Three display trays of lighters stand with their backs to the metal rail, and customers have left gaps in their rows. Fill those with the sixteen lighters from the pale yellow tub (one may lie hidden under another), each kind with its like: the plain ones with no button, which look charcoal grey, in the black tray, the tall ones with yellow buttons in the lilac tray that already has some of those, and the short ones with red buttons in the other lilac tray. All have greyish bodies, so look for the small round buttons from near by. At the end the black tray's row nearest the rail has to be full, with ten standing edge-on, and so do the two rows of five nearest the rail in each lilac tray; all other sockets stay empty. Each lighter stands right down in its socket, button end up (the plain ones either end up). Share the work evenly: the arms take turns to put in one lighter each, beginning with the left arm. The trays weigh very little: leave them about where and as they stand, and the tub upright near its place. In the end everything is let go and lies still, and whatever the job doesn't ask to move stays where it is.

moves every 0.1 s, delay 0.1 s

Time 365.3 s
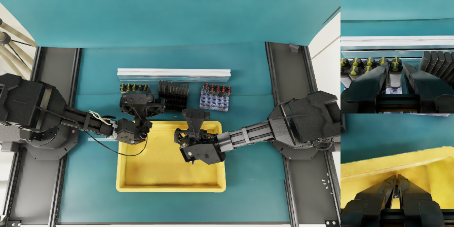C573 R532699294531582548595476480002 L478678332505535594600498496030

R492498471
R491498471 L495491495
R491498472 L491483490
R492498474 L482475484
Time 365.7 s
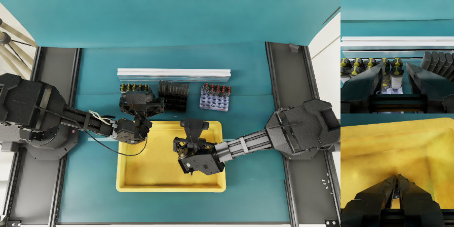C573 R530699285530582548595476480002 L477677332503535594600498497032

R493498476 L477471479
R493498478 L476473478
R495498485 L474474478
R496498491 L472475478
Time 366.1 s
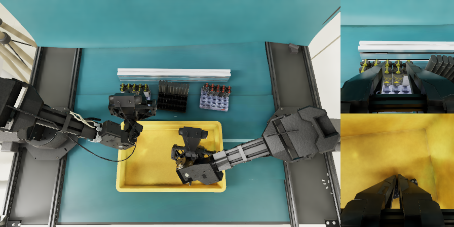C573 R529699279530582548595476481002 L469667325504535594600497497032

R496498495 L473477479
R496497495 L472477479
R497496495 L470477479
R497496495 L472479480
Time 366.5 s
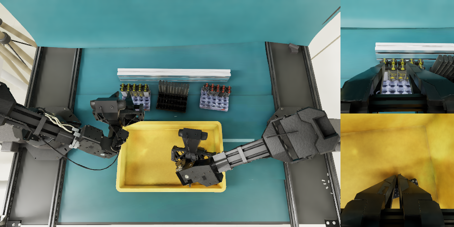C573 R529699279530582548595476480002 L460659319504535594600497497032

R498483496 L467477477
R497469497 L461474474
R497459497499499501530 L461478473
R495456497498499502530 L466485477
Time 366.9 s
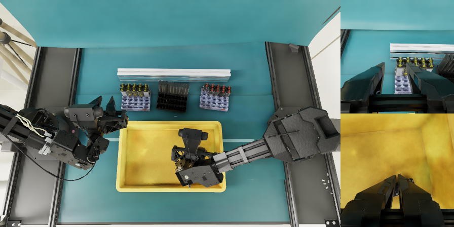C573 R530695279532581549595475480007 L450651311504535594600496497032

R496462497498499503518 L472491482
R492473497493498503500 L483496490
R489482496487496503500 L492500495
R484488497484495503500 L497501498
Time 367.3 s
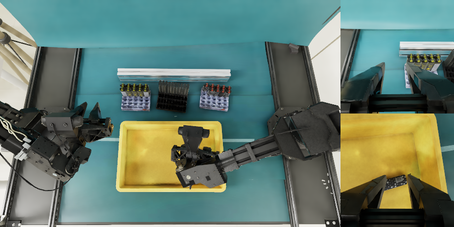C573 R529686277531584545595473485031 L442648306505535593600497496032

R481490499484497503500 L498501499
R481491500486498503500 L499501499
R485491499490498503500 L499502499
R488494499491498503500
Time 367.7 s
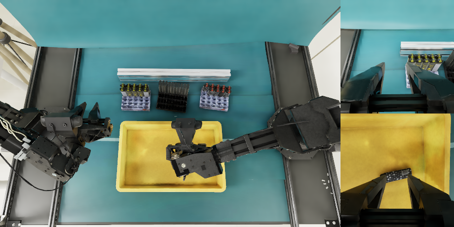C573 R524685277530590533595471491031 L441648306504535594600497496032

R489496498489497502500
R488496498487497502500
R489496500490498502500
R490497500487498502500
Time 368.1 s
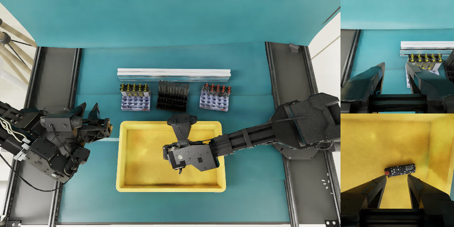C573 R522685276529593523595470498031 L441648305505535594600498496032

R491498498482496502500
R492498500480475499500
R494496502480455498500
R496495499481444497500
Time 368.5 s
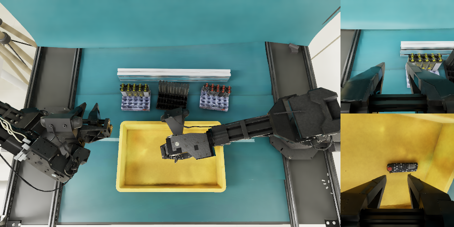C573 R520686277529595510592469525031 L441648305505535594600498496032

R496495497481442497500
R496495497481441498500
R495495496480440498500
R496496496483461500500
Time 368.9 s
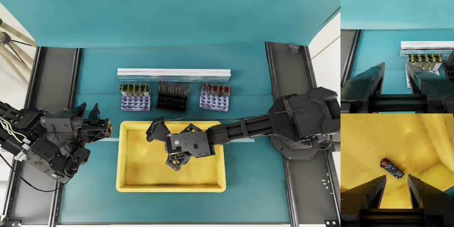C573 R520686277530595508546478586031 L441648305505535594600498496032

R497496495485483502500
R497495497486494502500
R497494499486497502500
R497494501491499502500
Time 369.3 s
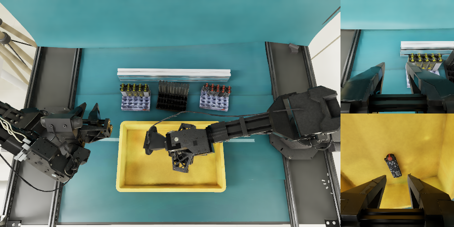C573 R520686276530595498520496598031 L441648305505535594600498496032

R497493500495500502500
R497493498497500503500
R498493498498499503500
R498493499498499503500
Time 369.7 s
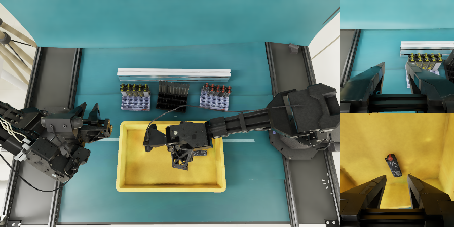C573 R520686276531595495521499598031 L441648305505535594600498496032

R498493499498499503500
R498492500
R498494500
R499497501
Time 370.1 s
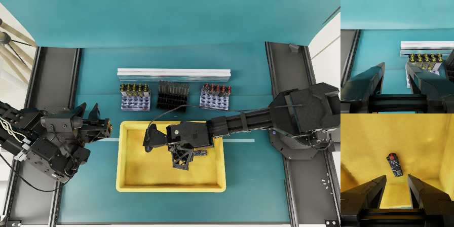C573 R520685276529596494520501598031 L441648305505535594600498496032

hold
hold
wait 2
R501504497500493498500
R502508493500486497500
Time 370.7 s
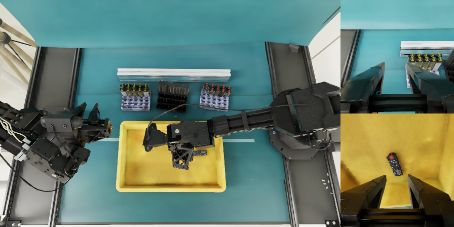C573 R520685276528596493519501598031 L441648305505535594600498496032

R502512491501482495500
R502515487501481495500
R501513489501487496500
R500509493501494497500
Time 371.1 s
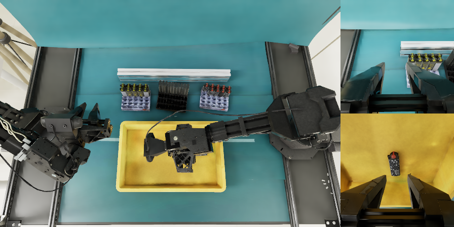C573 R521687273533595500498501600031 L441648305505535594600498496032

R499516497
R498523498
R499526498
R501525499
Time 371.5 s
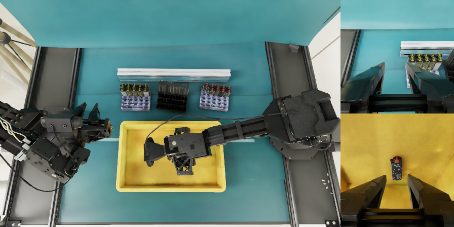C573 R520690273533595500498501600031 L441648305505535594600498496032

R502523499
R503520499
R503519499
R504518499
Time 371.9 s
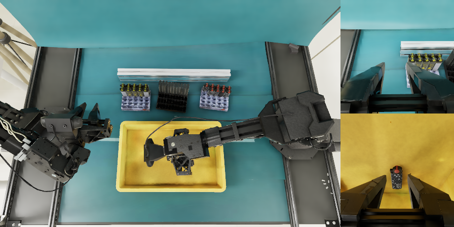C573 R520695273532595500497501600031 L441648305505535594600498496032

R503518499
R503518499
R504515499
R504512499
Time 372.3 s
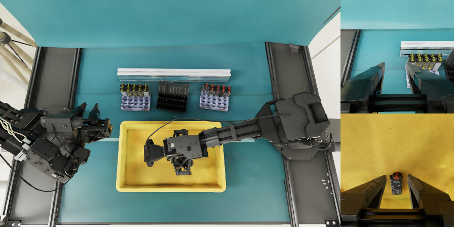C573 R520698273532595500497501600031 L441648305505535594600498496032

R504510499
R504509499
R503509499
R503509499
R502507499
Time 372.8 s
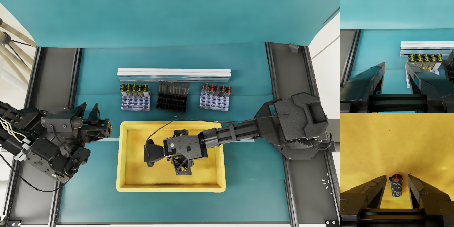C573 R520699273533594500497501600031 L441648305505535594600498496032

R501504499
R501502498
R501502498
R501502499
R501502499
R501502499
R501502499
hold
R501502499
hold
R501502499
R501502499500500500476
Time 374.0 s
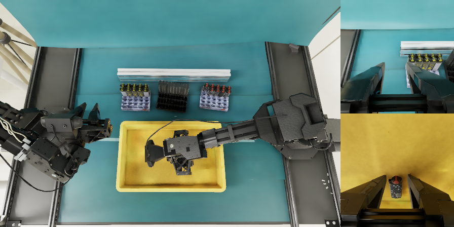C573 R521700273534594501497500600031 L441648305505535594600498496032

R500502499500500500477
R500502500500500500487
R500501501500500500489
R500501501500500500489
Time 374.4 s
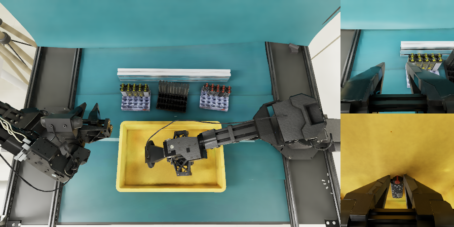C573 R521700272534594501497500600019 L441648305505535594600498496032

R500501501500500500489
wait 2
R500489501
R500476501
R501459505506503503490
R500444509511505508490
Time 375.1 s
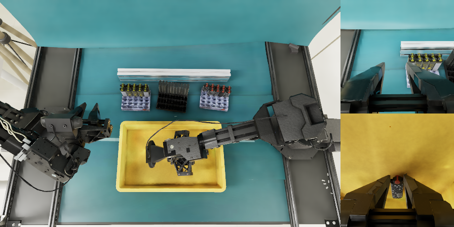C573 R523697273537593503497498600019 L441648305505535594600498496032

R504434518515507512490
R511434527517507513490
R509455521518527512490
R504474512518547513490
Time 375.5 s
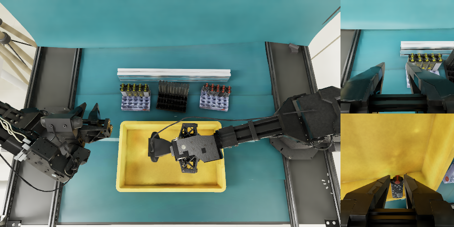C573 R524681279528595516509481598019 L441648305505535594600498496032

R501487505517558513490
R500489503517559514490
R499490503517559514490
R499490503517559514490
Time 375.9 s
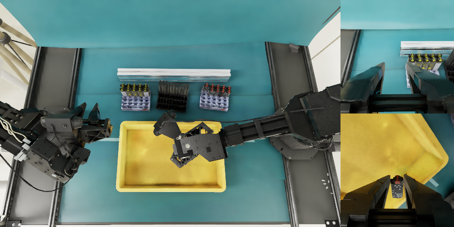C573 R525679280526595519578467553019 L441648305505535594600498496032

R507478518516540514490
R514466533517521513490
R517463541517511512490
R518468542516509511490
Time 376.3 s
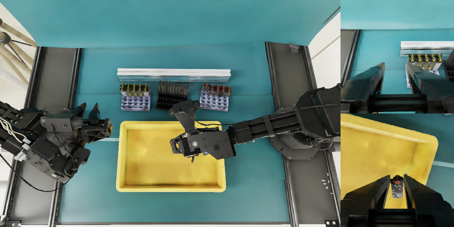C573 R529672287522593529595473516019 L441648305505535594600498496032

R514477532512507508490
R513481530513507508490
R513485530514507508490
R511486526512506508490
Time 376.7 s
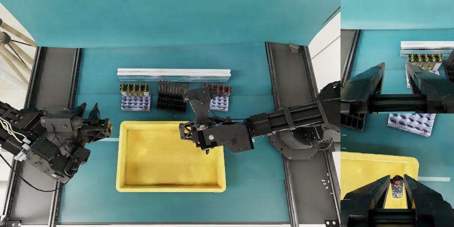C573 R533667297517589542598479505019 L441648305505535594600498496032

R509489523512506508490
R508492522512506508490
R507493520511505507490
R504493514508503505490
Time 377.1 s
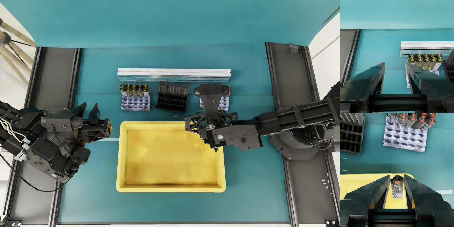C573 R536666303513584552599486497019 L441648305505535594600498496032

R504494512508504505490
R504495512510505506490
R504497511511505507490
R502496509509503506490
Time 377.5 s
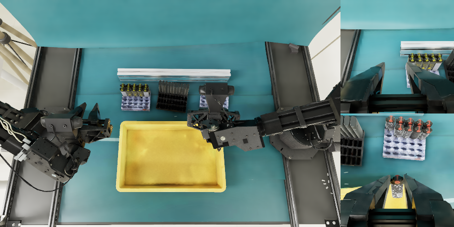C573 R537667306512580559599491492019 L441648305505535594600498496032

R502497508511504507490
R501498508514506508490
R501498506511504506490
R501499504506501502490
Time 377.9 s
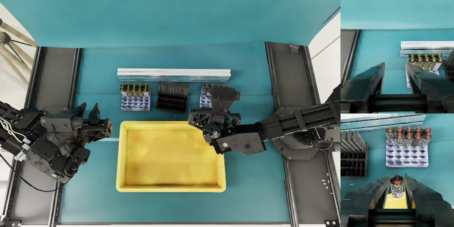C573 R537667308509573567599501486019 L441648305505535594600498496032

R501498504503501500490
R501498504
R501498503
R501498503
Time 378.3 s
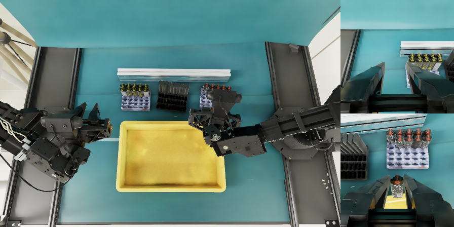C573 R537667309509571569599502485019 L441648305505535594600498496032

R500498503
R500499502
hold
hold
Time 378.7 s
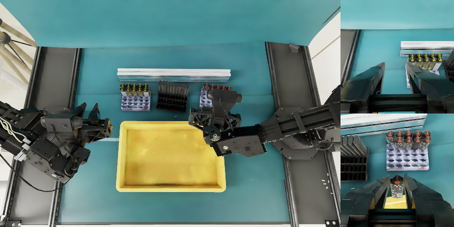C573 R537666309509571570599502485019 L441648305505535594600498496032

hold
R497500515506498501490
R495500530511496501490
R496502534512497500490
R498505538515499498490
R498509540519499497490
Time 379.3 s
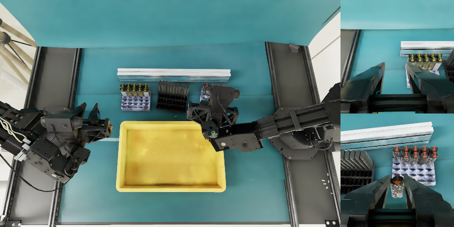C573 R536666318506562578599505488019 L441648305505535594600498496032

R499507528513499497490
R502508527512500497490
R504508528513500497490
R506508530514500497490
